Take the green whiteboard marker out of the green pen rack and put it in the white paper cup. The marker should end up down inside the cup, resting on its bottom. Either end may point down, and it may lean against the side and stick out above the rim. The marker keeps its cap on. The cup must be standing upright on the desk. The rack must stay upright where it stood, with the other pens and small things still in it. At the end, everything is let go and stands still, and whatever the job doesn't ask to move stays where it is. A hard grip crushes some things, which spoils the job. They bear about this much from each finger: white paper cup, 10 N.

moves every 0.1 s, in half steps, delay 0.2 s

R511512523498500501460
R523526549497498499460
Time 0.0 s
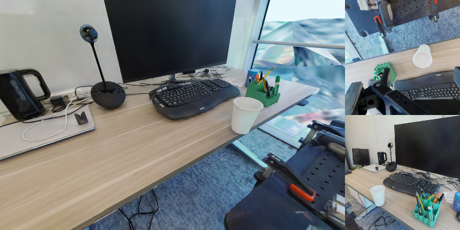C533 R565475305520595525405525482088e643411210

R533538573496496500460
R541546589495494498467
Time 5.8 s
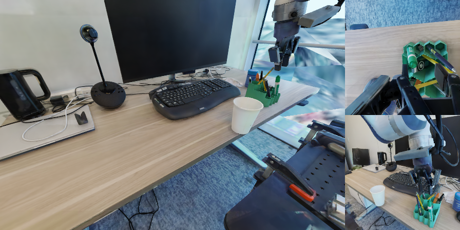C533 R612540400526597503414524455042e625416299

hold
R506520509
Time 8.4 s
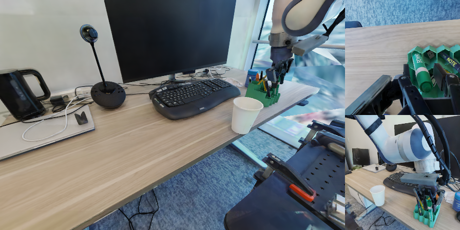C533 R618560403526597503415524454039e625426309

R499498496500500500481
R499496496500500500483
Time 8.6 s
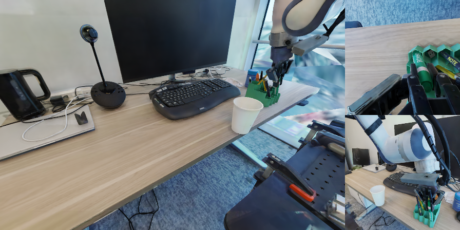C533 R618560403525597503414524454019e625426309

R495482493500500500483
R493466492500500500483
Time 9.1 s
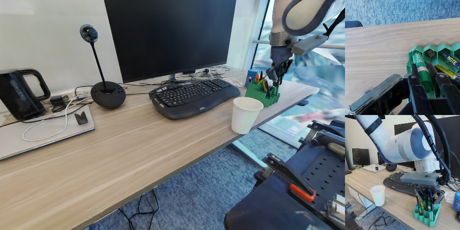C533 R618559404525597504414524455018e625425309

R488430479
R488430475
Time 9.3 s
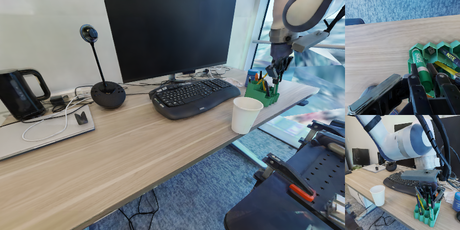C533 R617556405525597505414525455018e625424308

R486432471494500500490
R482420464493500503490
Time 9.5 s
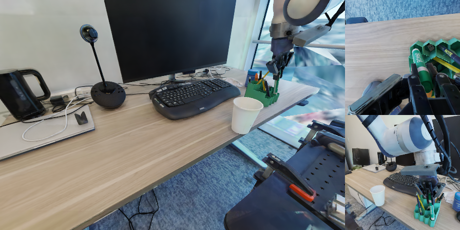C533 R617551405526596506415526455018e625422306

R476408460493500505490
R457394444493498509490
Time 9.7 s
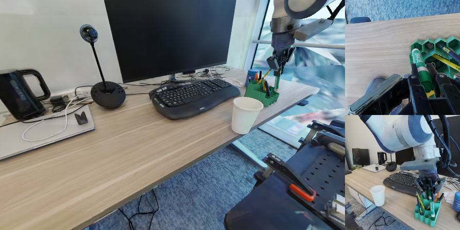C533 R616547405527596506415526455018e625420304

R439384427492496514490
R430402414491496516490
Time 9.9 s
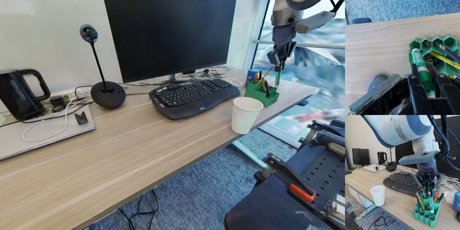C533 R614541404526596506414526456018e625418301

R429424406491496516490
R432446402491496514490
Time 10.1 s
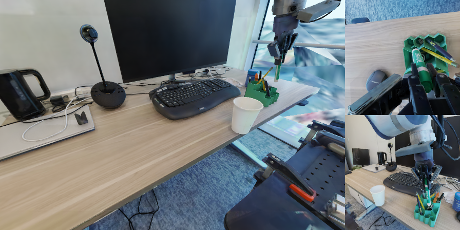C533 R609534402523597506413523456018e625415297

R455470423492496512490
R453482424492496512490
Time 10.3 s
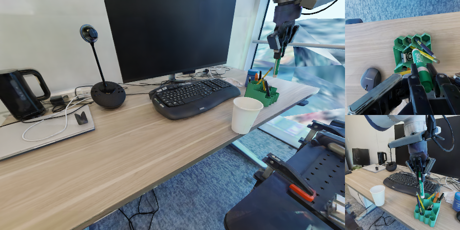C533 R603528397520598505412520456018e625411291

R446488422492496514490
R432490415493496516490
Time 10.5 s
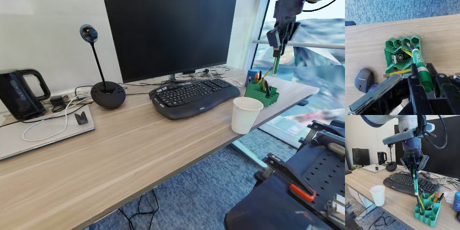C533 R600526392517598504412517456018e625409288

R445488431494494513490
R443486430496494512490
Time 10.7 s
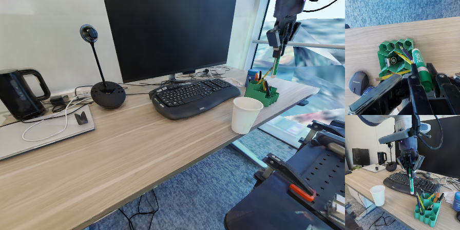C533 R596526388515599503412515456018e625408286

R440486429497496514490
R431488422498498516490
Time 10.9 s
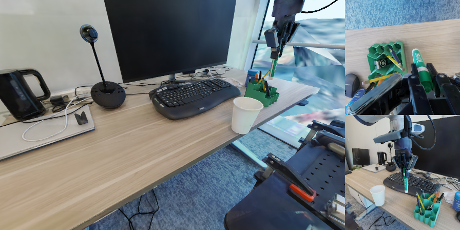C533 R592526384513599502412512455018e624408284

R445488438499498513490
R444488434499498513490
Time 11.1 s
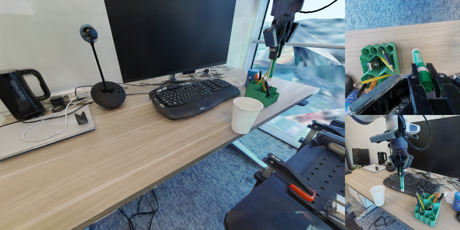C533 R589526381511599501412510455018e624407282

R441486431499498513490
R431488424499500513490
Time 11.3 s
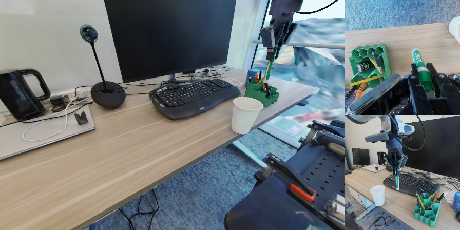C533 R583526376508600501412507454018e624405279

R445488438500500511490
R442488435499500509490
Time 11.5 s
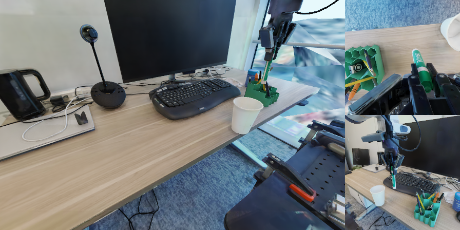C533 R579525372505600500412505454018e623405277

R442488435499500509490
R440490433498500507490
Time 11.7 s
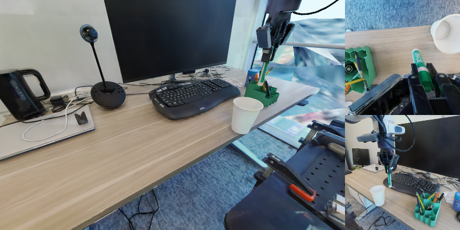C533 R575525368503600500412503453018e623404275

R450490444500502506490
R457496450
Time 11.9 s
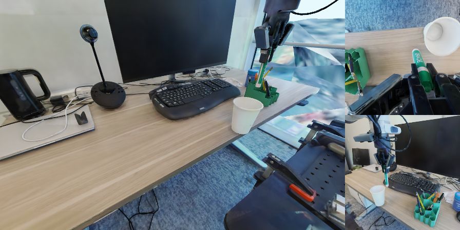C533 R571525364502600500412502453018e622404273

R465498456
R469502459
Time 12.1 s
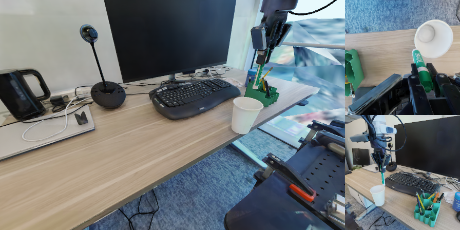C533 R567525361502600500412502453018e622403272

R472502462
R474500467
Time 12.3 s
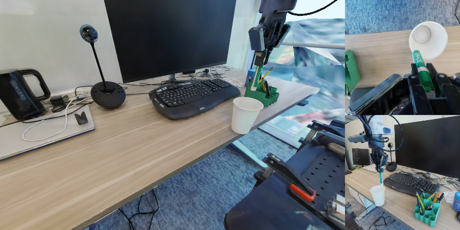C533 R565526359502600501412502453018e621403271

R479496474
R483498479
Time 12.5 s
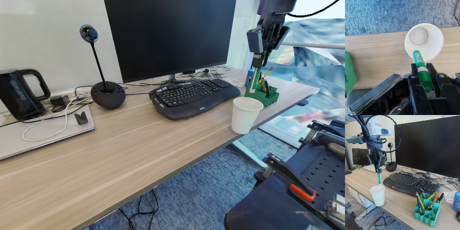C533 R563527357502600501412502453018e621403271

R486502480
R486508480
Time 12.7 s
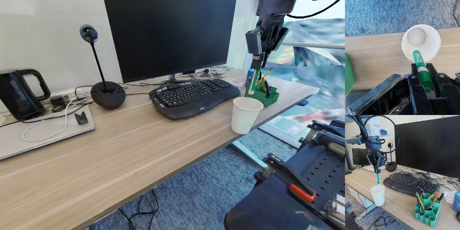C533 R562527356502600501412502453018e621403270

R486510480
R486508482
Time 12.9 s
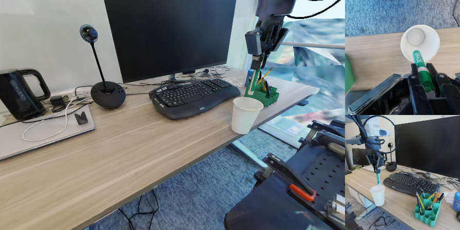C533 R562527356502600501412502453018e621403270

R488504485
R489500489
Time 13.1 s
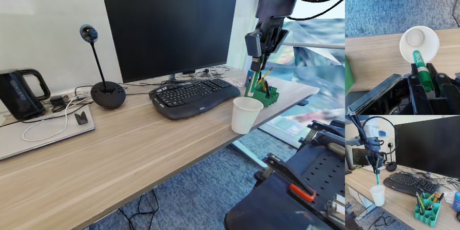C533 R562528355501600501412502453018e621403270

R488498492
R488498492
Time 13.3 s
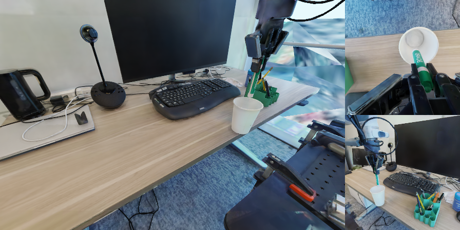C533 R561529354501600501411502453018e621403270

R490498491
R493498492
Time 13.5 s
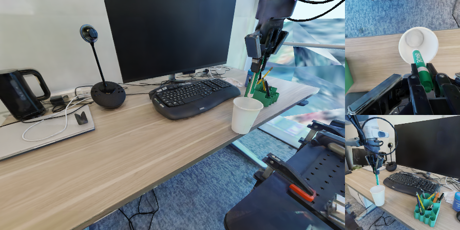C533 R561529354501600501411501453018e621403270

R498498494
hold
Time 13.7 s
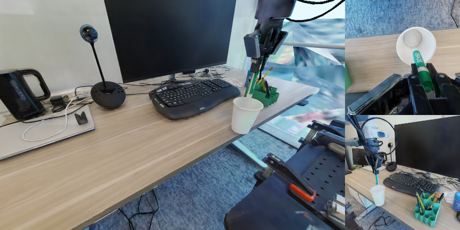C533 R560529354501600501411501454018e620403270

hold
R503498501
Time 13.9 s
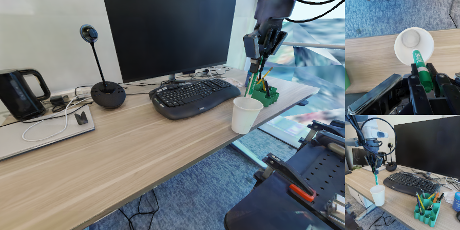C533 R560529353500600500411500454018e620403270

R503498501
R503498501
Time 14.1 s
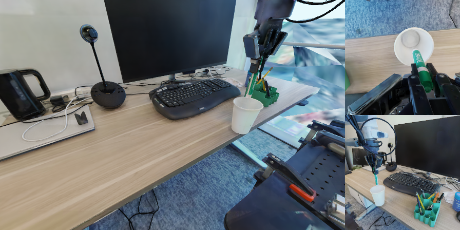C533 R560529353500600500411500454018e620403270

R504498500
R504498500
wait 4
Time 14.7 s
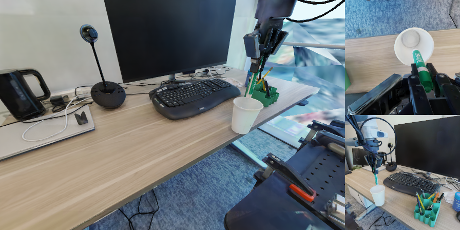C533 R560529353500600500411500454018e621403270

hold
hold
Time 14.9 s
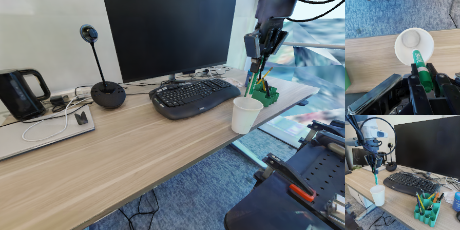C533 R560529353500600500411500454018e621403270

hold
hold
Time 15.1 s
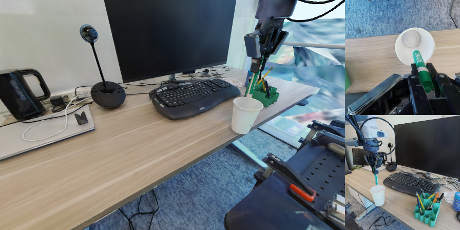C533 R560529353500600500411500454018e621403270

hold
R497522499
R499546498
R499574498
R498596501
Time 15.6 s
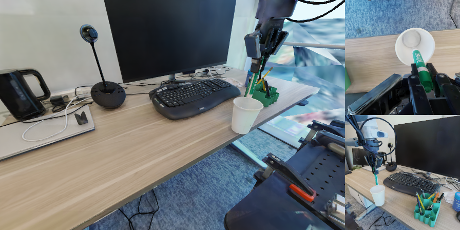C533 R560529353500600500411500454018e621403270

R498588505
R497588508
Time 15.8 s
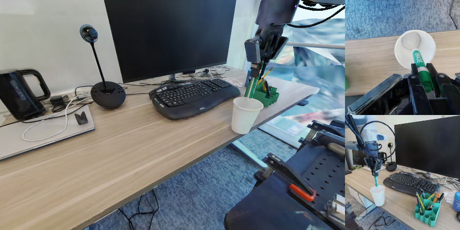C533 R561533352499600501411499453018e620404271

R495582509
R492574507
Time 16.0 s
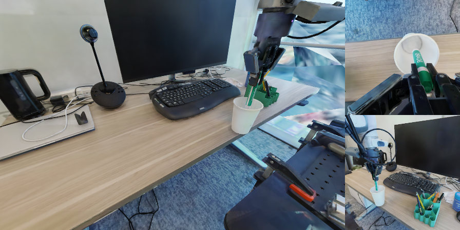C533 R561540352499600500412499453018e619405275

R491558506
R491550506
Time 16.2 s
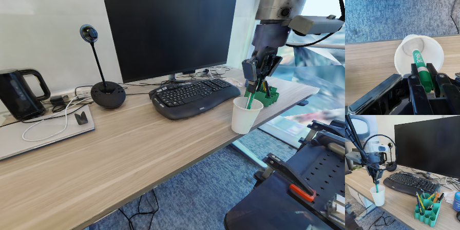C533 R561545352499600500412499453018e618406279

R491544506
R491540506
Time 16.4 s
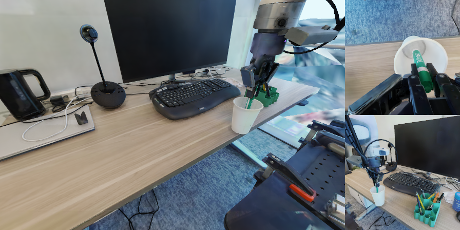C533 R561549352499600500412499453018e618408282

R491538506
R493534505
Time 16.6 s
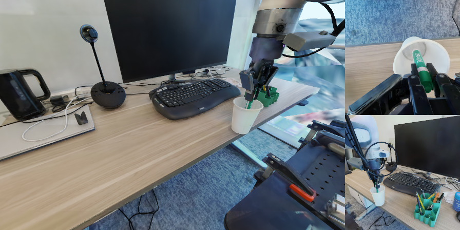C533 R561551352499600500412499453018e617408283

R493528505
R493526505
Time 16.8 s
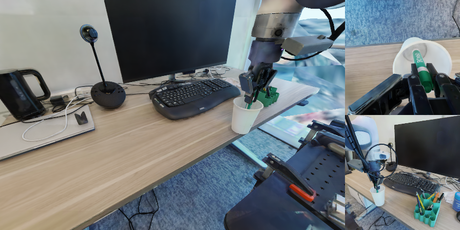C533 R561553352499600500412499453018e617409285

R491528506
R491530506
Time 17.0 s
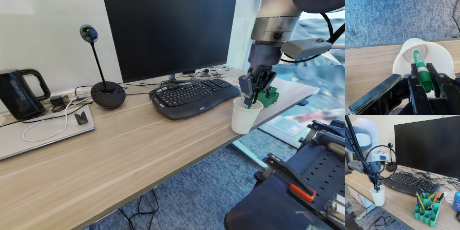C533 R561554352499600500412499453018e616410286

R491526506
R491522506
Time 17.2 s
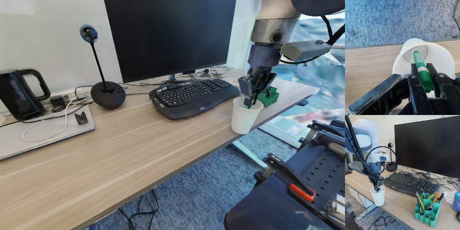C533 R561555352499600500412499453018e616410286

R492516507
R492512507
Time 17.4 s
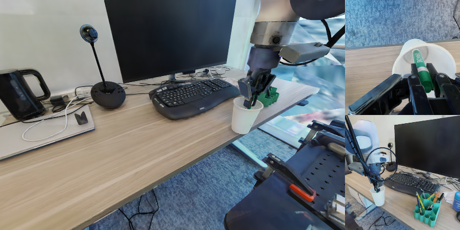C533 R561556352499600500412499453018e616411287

R492510507
R492508507
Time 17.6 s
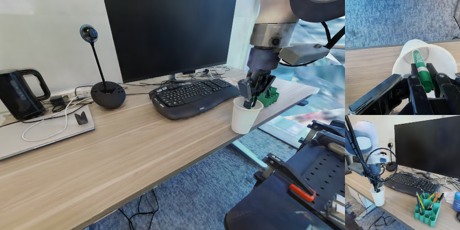C533 R561557352499600500412499453018e616411288

R496504506
R497502503
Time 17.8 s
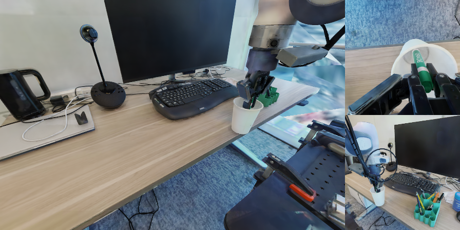C533 R561558352500600500412500453018e615411288

hold
hold
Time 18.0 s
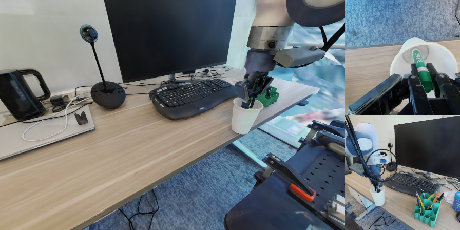C533 R560558352500600500411500454018e615412289

hold
R504498499
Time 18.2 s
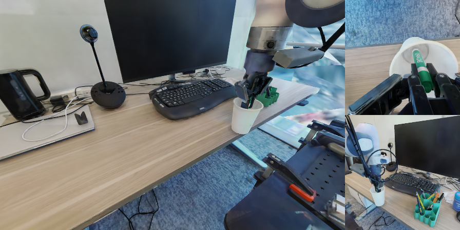C533 R560558353500600500411500454018e615412289

R504498499
R504498499
R501498497
R501498497
R501498497
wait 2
R501498497
R501498497
R501498497
R503498497
R504498499
R504498499
R504498499499500498517
R504498499499500498517
R504498499499500498517
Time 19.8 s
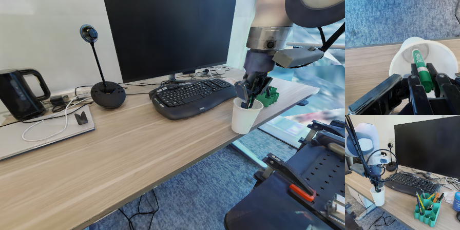C533 R560558353500600500411500454018e615412289

R502498499500502500508
R502480499
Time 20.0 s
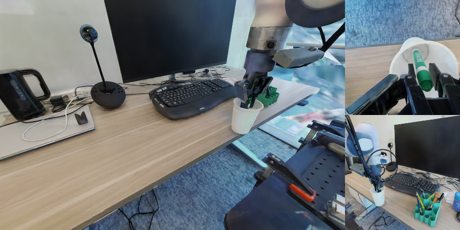C533 R560559352500600500411500454030e615412289

R502462499
R501428497
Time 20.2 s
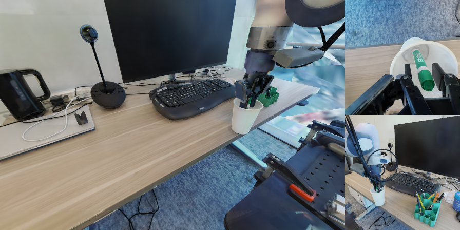C533 R560558352500600500411500454035e615412289

R499400496
R496386495
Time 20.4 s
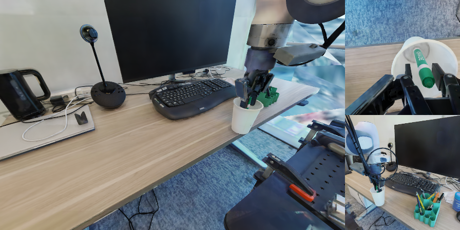C533 R561556353501600501411501454034e615411287

R496384495
R498406494497496503540
